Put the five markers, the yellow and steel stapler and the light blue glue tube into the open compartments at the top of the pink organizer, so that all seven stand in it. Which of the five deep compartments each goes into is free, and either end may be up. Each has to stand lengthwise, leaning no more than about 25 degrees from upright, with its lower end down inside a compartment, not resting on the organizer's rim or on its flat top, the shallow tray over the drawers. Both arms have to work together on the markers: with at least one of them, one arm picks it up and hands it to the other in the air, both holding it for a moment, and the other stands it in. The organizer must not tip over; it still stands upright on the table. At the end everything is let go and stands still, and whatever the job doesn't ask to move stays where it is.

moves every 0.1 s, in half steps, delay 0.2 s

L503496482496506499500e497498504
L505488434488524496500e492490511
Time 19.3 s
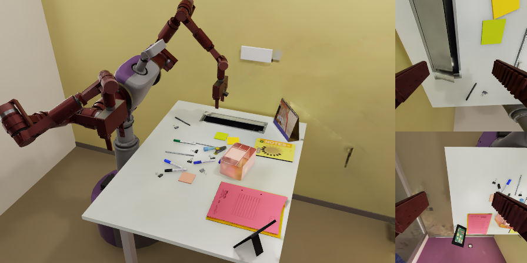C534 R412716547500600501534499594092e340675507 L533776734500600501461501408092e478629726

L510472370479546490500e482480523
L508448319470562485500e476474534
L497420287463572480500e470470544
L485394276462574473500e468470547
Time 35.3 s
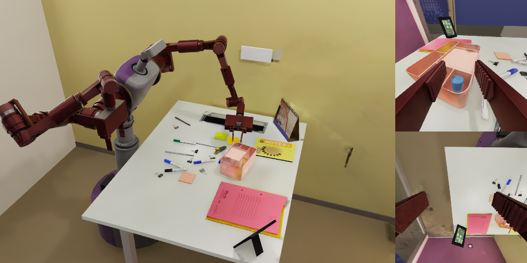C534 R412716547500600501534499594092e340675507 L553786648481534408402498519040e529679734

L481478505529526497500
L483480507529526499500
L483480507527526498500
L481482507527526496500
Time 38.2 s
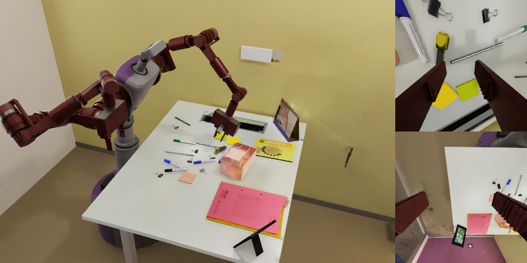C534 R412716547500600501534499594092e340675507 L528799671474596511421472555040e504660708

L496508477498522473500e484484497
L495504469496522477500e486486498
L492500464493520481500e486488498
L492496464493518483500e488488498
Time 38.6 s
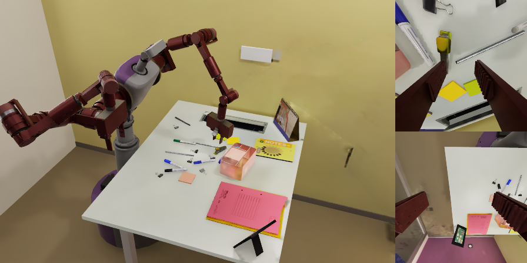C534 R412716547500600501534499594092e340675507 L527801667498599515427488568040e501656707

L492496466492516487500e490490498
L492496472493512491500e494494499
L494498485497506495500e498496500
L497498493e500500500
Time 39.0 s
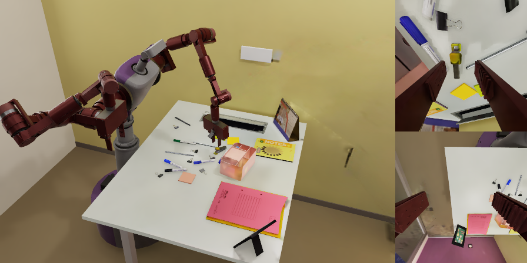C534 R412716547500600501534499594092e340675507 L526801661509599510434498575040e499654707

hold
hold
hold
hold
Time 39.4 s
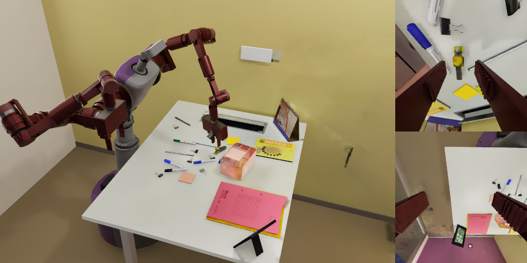C534 R412716547500600501534499594092e340675507 L526801660510599509435500576040e498654707

L502512498
L504524499
L502528498
L500528498
L500528498e526526502
L500528498500502500500e530526505
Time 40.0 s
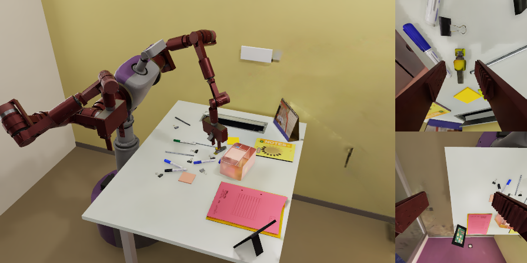C534 R412716547500600501534499594092e340675507 L526804659511599509435500576040e500657706

L502530500
L500528500
L500526500
L500522498
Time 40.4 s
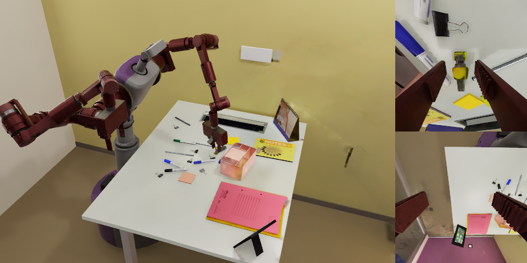C534 R412716547500600501534499594092e340675507 L526810659511599509436500577040e504661705

L500518498e519520505
L500514500e521516510
L500512500
L500506500500500500460
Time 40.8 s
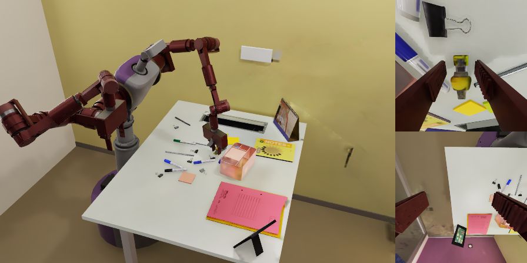C534 R412716547500600501534499594092e340675507 L527815659511599509436500577040e506665704

L500502500500500500460
L500500500500500500481
L500500498500502500481
L500500498500502500481
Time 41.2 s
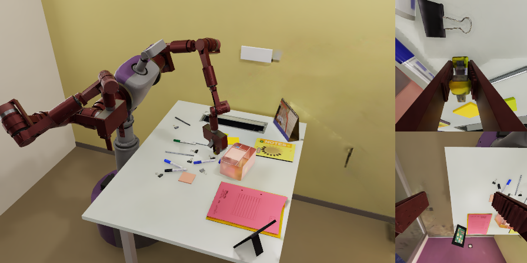C534 R412716547500600501534499594092e340675507 L527816659511599509436500577020e507666705

L500486500
L500476500
L500472500
L502470500e509484522
L500470500e510486524
L502480498
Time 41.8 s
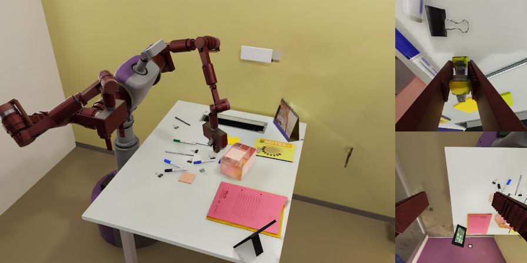C534 R412716547500600501534499594092e340675507 L526812659511599509436500577020e507664706

L500492498
hold
hold
hold
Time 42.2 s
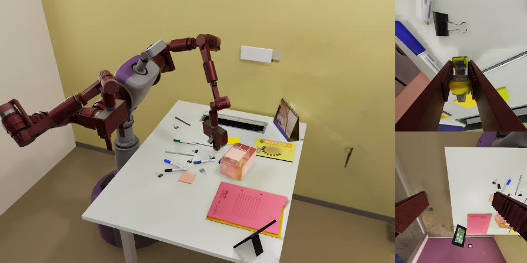C534 R412716547500600501534499594092e340675507 L526809659511599509436500577020e508662709

L499498496498498502490e502498502
L492494487491492503490e499492506
L482490473485482504490e496486510
L476484460479474507490e494480511
L476474449472468508490e491474515
L480464440466460508490e489468518
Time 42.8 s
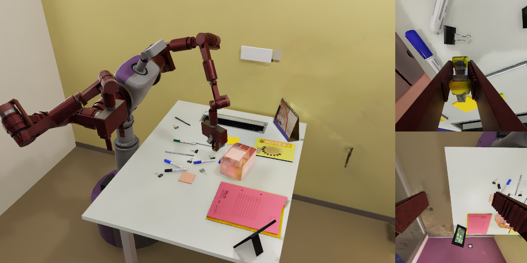C534 R412716547500600501534499594092e340675507 L524807655508600502429504571020e507660710

L489454433464452508490e486464522
L503444432462446508490e484462524
L517434434461442506490e482460525
L534426445459436505490e479458529
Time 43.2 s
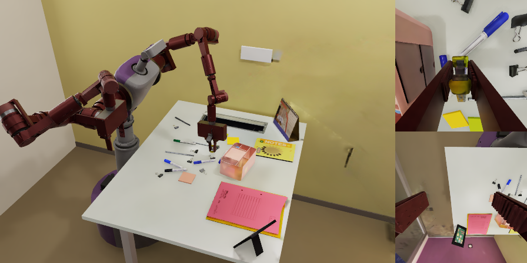C534 R412716547500600501534499594092e340675507 L520799641504598478410513542020e505653714

L550420458459434503490e477458529
L567418477463430502490e477460531
L576418495465432500490e477462531
L581420512468434499490e477464531
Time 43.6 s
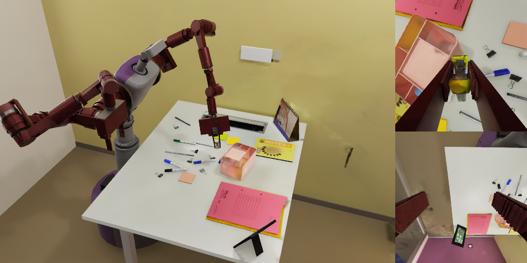C534 R412716547500600501534499594092e340675507 L528783630518588455402515490020e500645720

L580428532470434499490e477466529
L575436547474438498490e477470527
L568444556480446497490e478474525
L557452558484452497490e480478521
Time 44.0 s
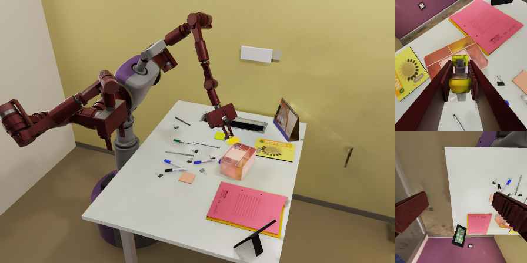C534 R412716547500600501534499594092e340675507 L544767634542576451419507442020e495638726

L546462554487460496490e485482518
L531474544490472496490e488488512
L516486525496484499490e493492507
L507494509498494500490e497498504
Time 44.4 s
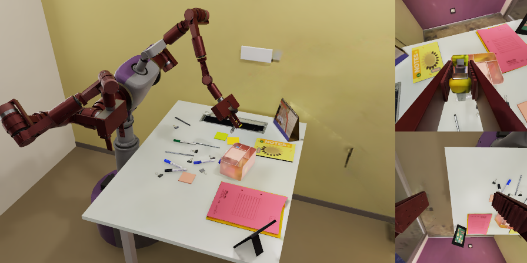C534 R412716547500600501534499594092e340675507 L555759645558570459442501419020e492633730

hold
hold
hold
hold
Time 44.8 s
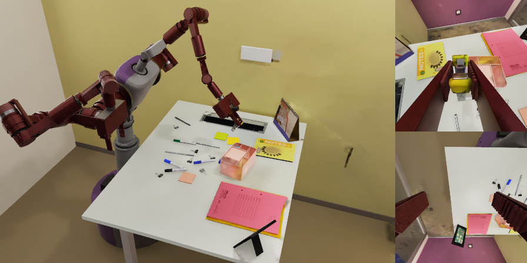C534 R412716547500600501534499594092e340675507 L557757648561569461446499416020e492633731

L507508495495500491504
L514514490491500482500
L514524490489500482500
L516522490487500482500e581564512
L514522490487502482500e581570512
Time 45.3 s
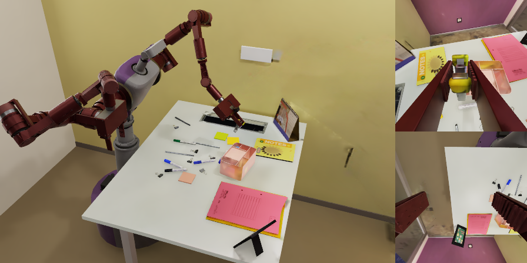C534 R412716547500600501534499594092e340675507 L560758647567561458447500415020e499638731

L514524490489500482500
L516524489489500482500
L514522488487502482500e564584503
L514522490489500482500e571594512
